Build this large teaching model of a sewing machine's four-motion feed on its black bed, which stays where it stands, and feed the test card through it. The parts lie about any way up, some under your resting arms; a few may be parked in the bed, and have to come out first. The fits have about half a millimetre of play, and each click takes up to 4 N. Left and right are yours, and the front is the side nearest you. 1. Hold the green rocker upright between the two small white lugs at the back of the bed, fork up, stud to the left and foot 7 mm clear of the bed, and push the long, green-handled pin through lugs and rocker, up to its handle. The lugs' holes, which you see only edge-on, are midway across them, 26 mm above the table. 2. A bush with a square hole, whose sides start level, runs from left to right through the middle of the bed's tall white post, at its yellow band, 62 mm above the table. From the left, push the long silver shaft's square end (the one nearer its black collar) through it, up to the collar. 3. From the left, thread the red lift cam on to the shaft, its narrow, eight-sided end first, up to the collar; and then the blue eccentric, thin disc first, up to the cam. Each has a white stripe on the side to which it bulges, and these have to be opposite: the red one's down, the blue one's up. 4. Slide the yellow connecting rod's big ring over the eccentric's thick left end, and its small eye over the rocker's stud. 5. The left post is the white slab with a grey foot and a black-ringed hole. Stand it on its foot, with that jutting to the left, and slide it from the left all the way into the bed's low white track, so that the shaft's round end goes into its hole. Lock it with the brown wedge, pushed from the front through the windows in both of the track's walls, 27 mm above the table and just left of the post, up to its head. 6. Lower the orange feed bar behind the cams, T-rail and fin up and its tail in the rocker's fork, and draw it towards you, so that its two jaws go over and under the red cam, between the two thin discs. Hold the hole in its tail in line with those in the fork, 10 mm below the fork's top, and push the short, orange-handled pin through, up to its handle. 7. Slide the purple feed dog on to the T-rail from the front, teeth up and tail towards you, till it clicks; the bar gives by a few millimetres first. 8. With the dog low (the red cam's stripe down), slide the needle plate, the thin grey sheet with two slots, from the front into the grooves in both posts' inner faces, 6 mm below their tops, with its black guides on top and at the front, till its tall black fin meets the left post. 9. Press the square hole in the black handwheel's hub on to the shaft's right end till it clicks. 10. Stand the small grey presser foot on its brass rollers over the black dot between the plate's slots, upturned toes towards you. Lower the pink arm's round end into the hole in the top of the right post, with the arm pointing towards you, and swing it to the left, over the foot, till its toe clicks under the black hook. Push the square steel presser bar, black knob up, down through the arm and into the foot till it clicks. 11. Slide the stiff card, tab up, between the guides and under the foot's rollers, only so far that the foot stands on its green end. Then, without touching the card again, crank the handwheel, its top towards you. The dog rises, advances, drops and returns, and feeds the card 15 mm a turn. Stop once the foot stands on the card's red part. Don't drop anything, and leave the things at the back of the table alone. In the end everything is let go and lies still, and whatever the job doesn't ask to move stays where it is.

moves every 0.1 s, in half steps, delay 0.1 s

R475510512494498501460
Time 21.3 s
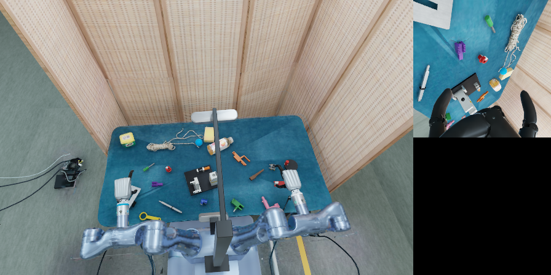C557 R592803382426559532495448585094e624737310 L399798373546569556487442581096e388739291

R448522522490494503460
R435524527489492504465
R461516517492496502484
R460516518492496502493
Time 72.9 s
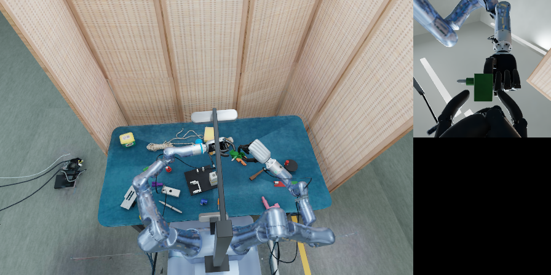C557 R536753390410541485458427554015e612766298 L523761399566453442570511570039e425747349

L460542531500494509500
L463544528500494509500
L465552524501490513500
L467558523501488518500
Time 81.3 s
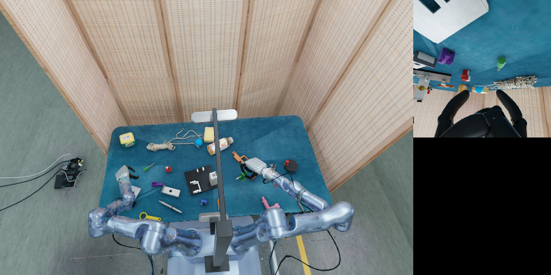C557 R550801385434567467452496588015e625731309 L389827398565562544437512576039e390737310

R538512520499518489490 L495526524489490483500
R540510523500520491490 L494532522486490483500
R543510524500522491490 L495528524487490484500
R525506511497514495490e495480516 L500518516492494490500
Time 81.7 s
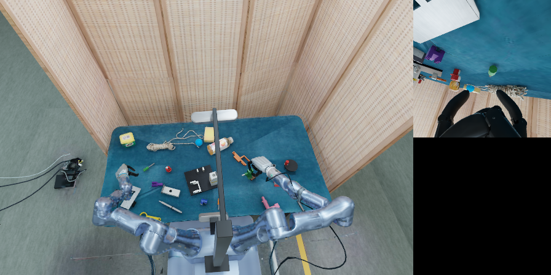C557 R559804390435572476466500594015e624726312 L387833403568559543433526570039e393736320

R508502502e497484511 L505518513494494494500
L510522513494496494500
L515520515496496493500
L510516510496496493500
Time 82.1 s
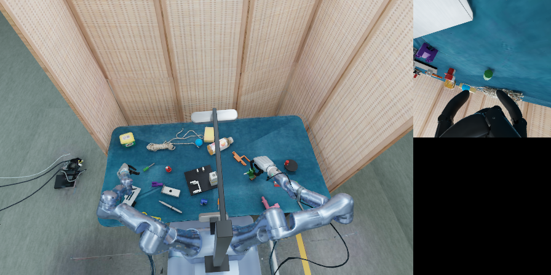C557 R561804391435573478470502595015e624724314 L387837406569558544432532566039e397736327

L508514510495498496500
L505512509496498497500
L508512510498498497500
L507514508498498497500
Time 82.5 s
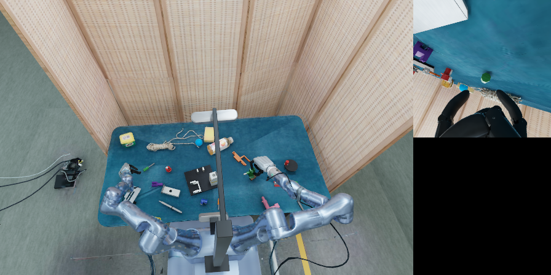C557 R561804391435573478470502595015e624724314 L388839408570557544431535564038e400737331

L508512507
L506506503
hold
hold
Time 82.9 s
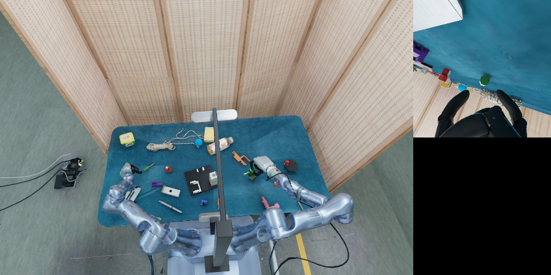C557 R561804391435573478470502595015e624724314 L389841409570556544431537563038e401738333

hold
L504504503
L507506505
L513510507
L513510507
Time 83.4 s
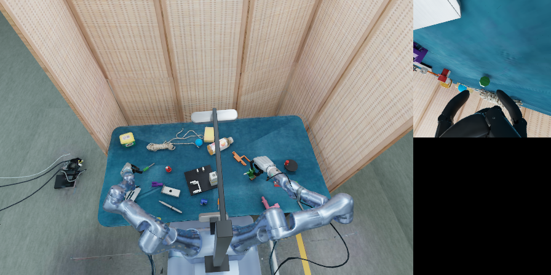C557 R561804391435573478470502595015e624724314 L390841410570556544432537563038e402739333

L509508504
L506506503
L507508505
L510508506
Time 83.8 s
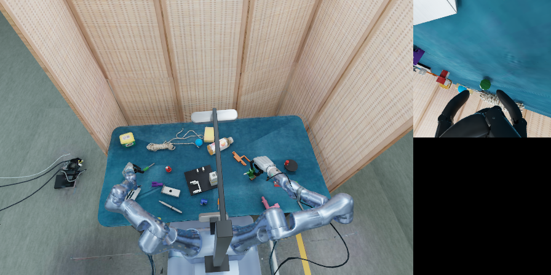C557 R561804391435573478470502595015e624724314 L392843411570556544432537563038e404741335

L512508505
L510508506
L510510506
L506508503
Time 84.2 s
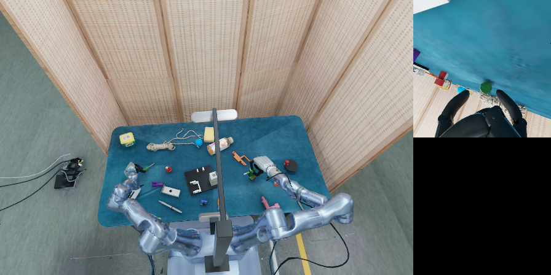C557 R561804391435573478470502595015e624724314 L395844413570556544432537563038e405742336

L501504502
hold
hold
hold
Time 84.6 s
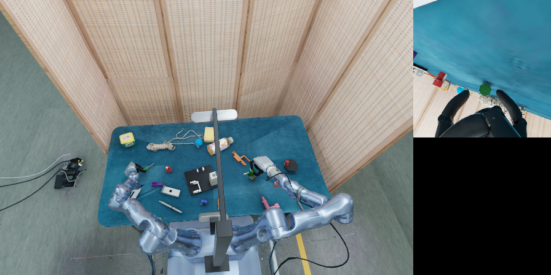C557 R561804391435573478470502595015e624724314 L395845413570556544431537563038e406743336

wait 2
L502500499499500498464
L502500499499500498464
L498498501500500500492
L497498502
